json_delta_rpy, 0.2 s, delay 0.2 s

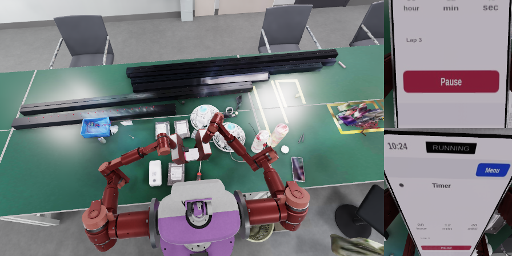R 404 -42 112, -3 27 -96, -100 -9 1, 81. L 400 34 103, 1 -36 -93, -100 -4 1, 81. Camera -98 21 1300, 50 -3 -87, -9 -100 -1

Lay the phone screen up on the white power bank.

{"right": {"grip": 1.00}, "left": {"grip": 0.43}}
